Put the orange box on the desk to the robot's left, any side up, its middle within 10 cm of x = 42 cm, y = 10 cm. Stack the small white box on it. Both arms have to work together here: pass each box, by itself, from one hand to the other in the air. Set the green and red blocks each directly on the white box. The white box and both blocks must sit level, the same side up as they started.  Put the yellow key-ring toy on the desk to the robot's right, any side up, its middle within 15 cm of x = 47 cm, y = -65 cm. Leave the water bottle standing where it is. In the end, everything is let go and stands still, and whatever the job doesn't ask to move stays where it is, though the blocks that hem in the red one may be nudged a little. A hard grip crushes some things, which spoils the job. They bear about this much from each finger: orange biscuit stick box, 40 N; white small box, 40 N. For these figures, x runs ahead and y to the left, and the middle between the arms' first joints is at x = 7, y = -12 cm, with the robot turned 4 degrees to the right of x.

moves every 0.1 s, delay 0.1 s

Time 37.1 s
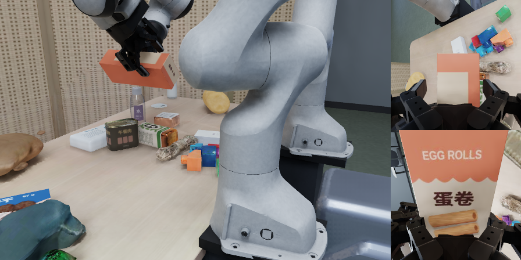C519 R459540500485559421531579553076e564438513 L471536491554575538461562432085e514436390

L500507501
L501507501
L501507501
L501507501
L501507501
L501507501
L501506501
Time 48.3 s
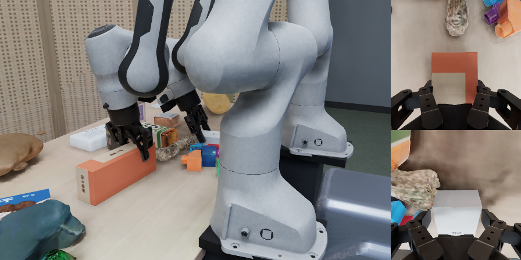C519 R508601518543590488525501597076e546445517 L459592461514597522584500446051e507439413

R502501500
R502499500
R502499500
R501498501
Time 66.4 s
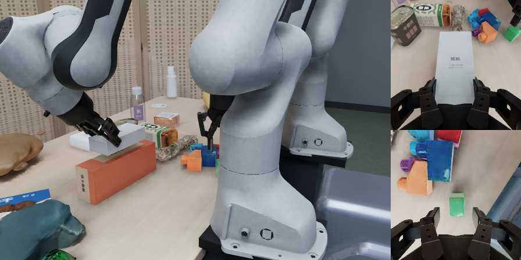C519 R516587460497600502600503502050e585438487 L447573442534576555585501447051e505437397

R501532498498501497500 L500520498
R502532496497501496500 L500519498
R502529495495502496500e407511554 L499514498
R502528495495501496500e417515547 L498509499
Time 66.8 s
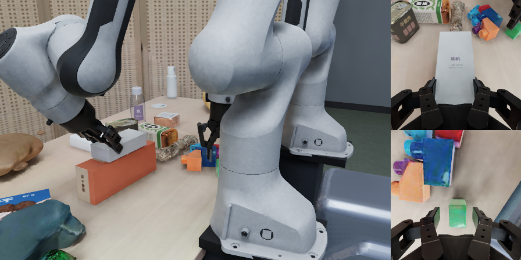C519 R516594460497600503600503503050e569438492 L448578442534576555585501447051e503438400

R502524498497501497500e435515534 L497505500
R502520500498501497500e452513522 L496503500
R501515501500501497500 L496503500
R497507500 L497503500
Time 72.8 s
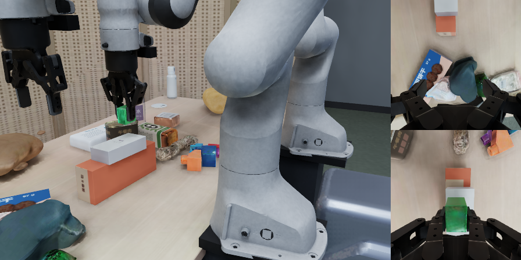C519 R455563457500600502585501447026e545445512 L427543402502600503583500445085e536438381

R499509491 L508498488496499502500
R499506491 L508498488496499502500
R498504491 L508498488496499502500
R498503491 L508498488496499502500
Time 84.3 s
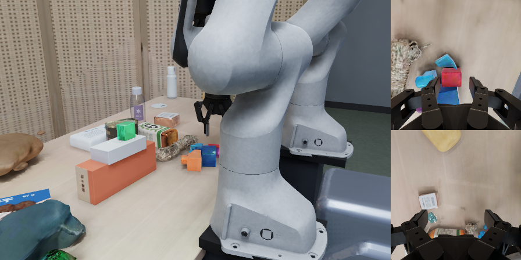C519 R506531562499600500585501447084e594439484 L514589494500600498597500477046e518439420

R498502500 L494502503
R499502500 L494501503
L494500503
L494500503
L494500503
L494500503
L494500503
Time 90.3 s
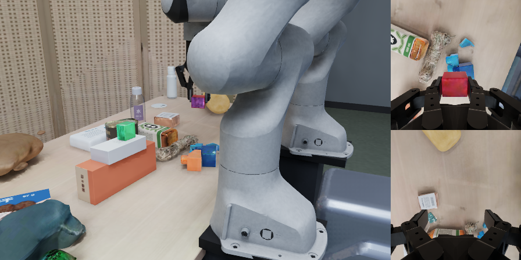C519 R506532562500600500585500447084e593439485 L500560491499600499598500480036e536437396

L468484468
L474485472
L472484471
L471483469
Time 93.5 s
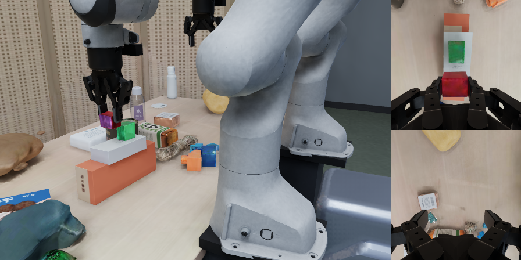C519 R506532562500600500585500447084e593439485 L448560445500600500586500449035e533436389

L502510495
L502507495
L502504495
L502502495
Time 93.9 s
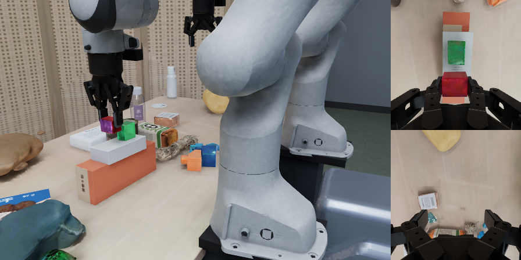C519 R506532562500600500585500447084e593439485 L448563445501600500586499449035e531436390

L502501495
L502501496
L502500497
L502499498
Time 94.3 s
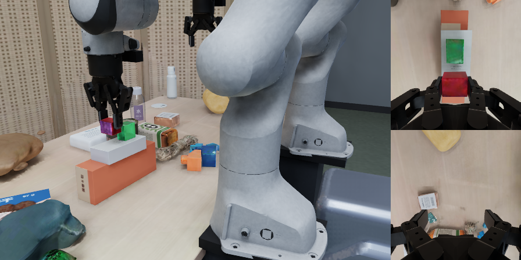C519 R506532562500600500585500447084e593439485 L448563444501600500585499447035e531436391

L502498499
L501498500
L501498500
L501498500
L502498500
L502498500
L502498500
L502498500
L501498500
L500503499
L498508498
L498513497
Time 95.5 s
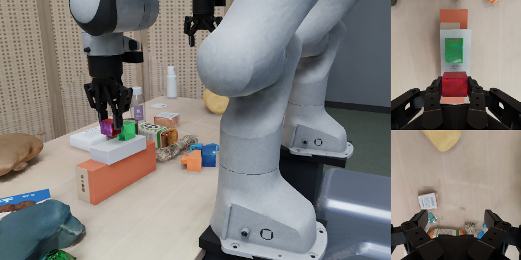C519 R506532562500600500585500447084e593439485 L448564444500600500585500447035e531436391

L497517497
L497518498
L497519500
L497515501
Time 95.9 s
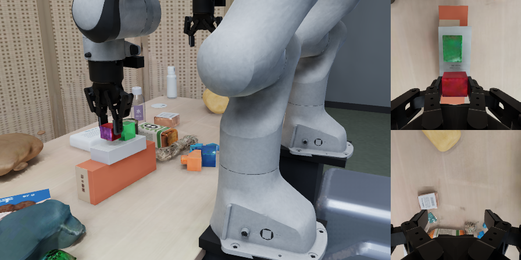C519 R506532562500600500585500447084e593439485 L448567443499600501585501447035e530436391

L496512501
L496508501
L496506502
L496505502
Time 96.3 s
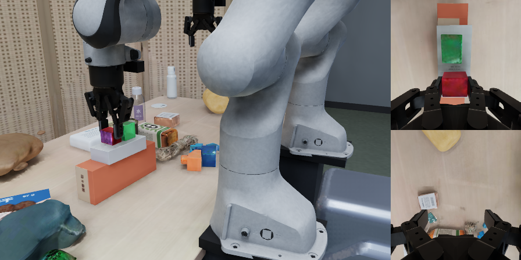C519 R506532562500600500585500447084e593439485 L448569443499600501585501447035e528436392

L496505502
L496505502
L496505502
L496504502499500499526
L496503502499500499526
L496501502499500499526
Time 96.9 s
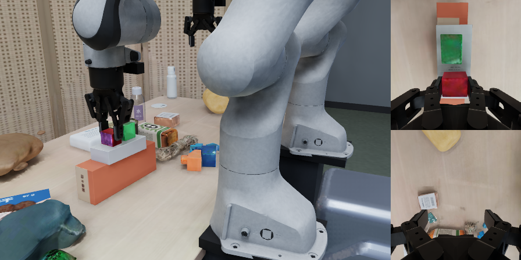C519 R506532562500600500585500447084e593439485 L448570443500600500585500447044e527436393

L496500502500500500518
L496499502500500500505
L497498501
L497498501
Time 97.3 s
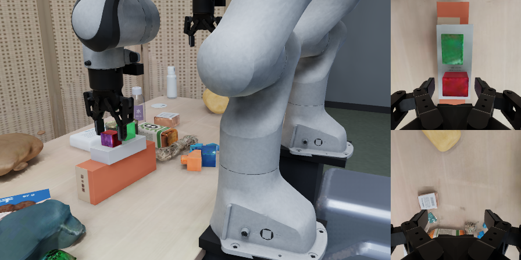C519 R506532562500600500585500447084e593439485 L448570443500600500585500447061e526436394

L497498501
L497498501
L497498501
L497498501
L498498501
L498490500
L499481500
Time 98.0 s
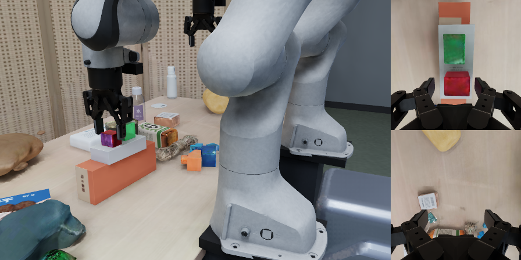C519 R506532562500600500585500447084e593439485 L447570443499600500585501447061e526436394

L501470499499500499524
L502459498500500499524
L502445494500500500521
L503435491501500501509
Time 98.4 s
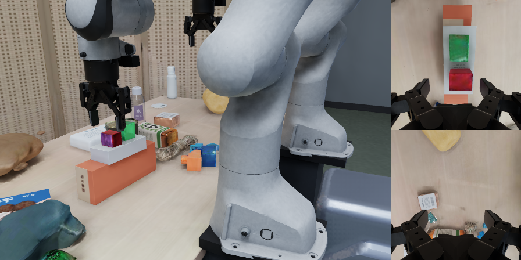C519 R506532562500600500585500447084e593439485 L445563444502600499585498447085e530436392

L503430487
L504430486
L506441487
L507453489
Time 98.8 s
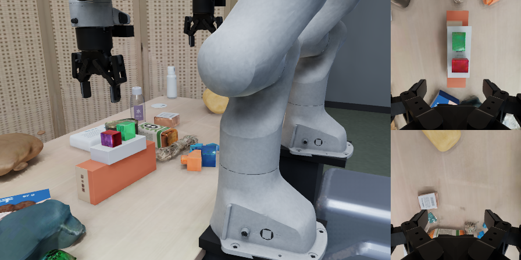C519 R506532562500600500585500447084e593439485 L444545442501600500585499447085e538438386

L508472492
L508485494
L509493495
L509496495
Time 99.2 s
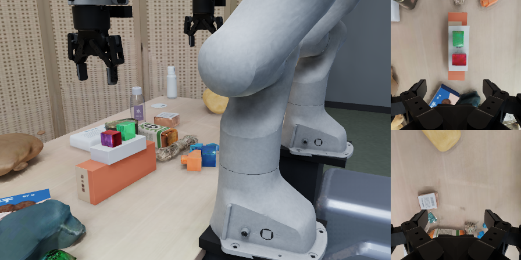C519 R506532562500600500585500447084e593439485 L443538441500600500585500447085e543439383

L509496495
L508496496
L508496496
L508496496
L508496496
L508496496
L508495496
L507495497
L505496498
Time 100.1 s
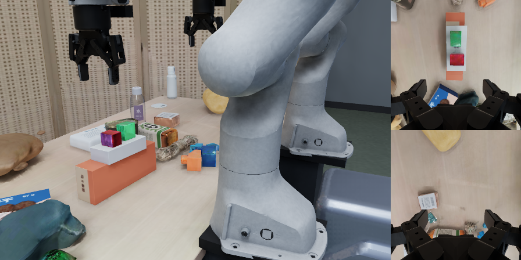C519 R506532562500600500585500447084e593439485 L444538440501600500585499447085e543439383

L504497498
L504499498
L504500499
L504500499
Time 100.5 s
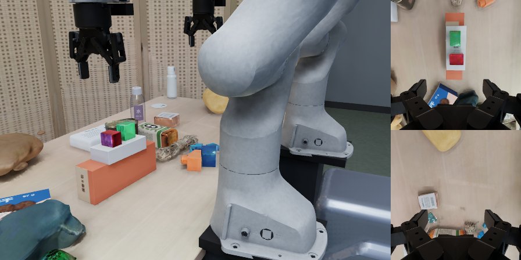C519 R506532562500600500585500447084e593439485 L445537440501600500585499447085e544440382

L504500499
L504500499
L504500499
L504500499
L504500499
L503501499
L502501500
hold
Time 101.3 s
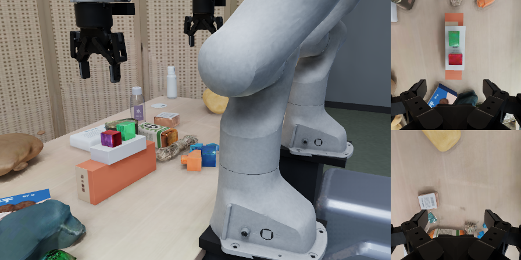C519 R506532562500600500585500447084e593439485 L445537440500600500585500447085e545440382

hold
hold
hold
hold
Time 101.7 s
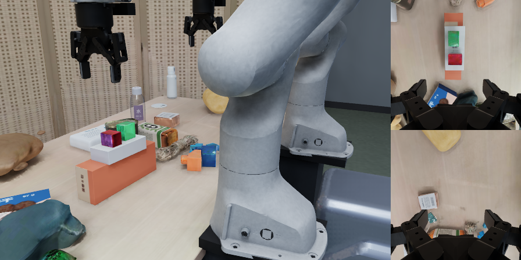C519 R506532562500600500585500447084e593439485 L446537440500600500585500447085e545440382

hold
hold
hold
hold
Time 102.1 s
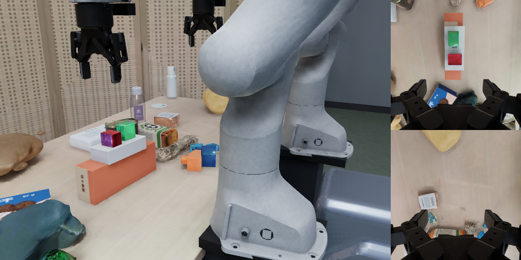C519 R506532562500600500585500447084e593439485 L446537440500600500585500447085e545440382

hold
hold
hold
hold
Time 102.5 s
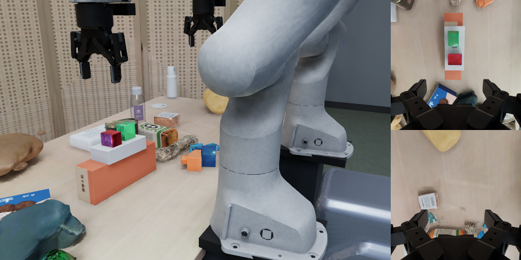C519 R506532562500600500585500447084e593439485 L446537440500600500585500447085e545440382

done
